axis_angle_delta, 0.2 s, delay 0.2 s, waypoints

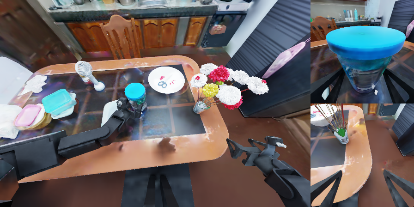R 270 -363 101, 79 0 -62, 0 -100 0, 99. L 479 148 93, 90 -37 -23, -38 -92 -1, 90. Base. Camera 216 27 533, 50 0 -87, 1 -100 0

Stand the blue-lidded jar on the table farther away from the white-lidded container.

right position: -0.1 0.0 -0.1; rotation: -0.03 -0.10 -0.99 0.7
left position: 4.0 2.0 1.0; rotation: -0.20 0.38 0.90 2.7; gripper: 8.3
base: 0.0 0.0 -0.1
